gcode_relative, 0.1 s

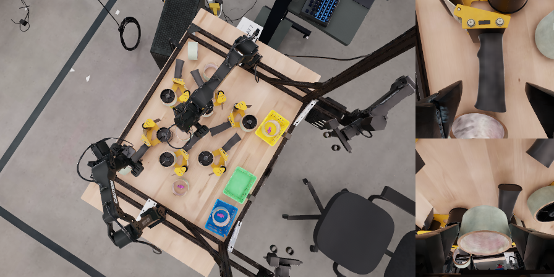R 88 17 128, 9 43 -90, -97 25 2, 78. L 244 263 85, -6 -34 -94, -99 17 0, 69. Camera -53 80 1090, 4 -7 -100, -86 -51 0

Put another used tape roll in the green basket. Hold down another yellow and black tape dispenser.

T1 G91 G1 X-20.9 Y-15.4 Z0.9 A0.1 B0.0 C2.2 S37.6
T2 G91 G1 X2.0 Y-18.2 Z4.4 A-0.9 B0.1 C0.1 S70.5
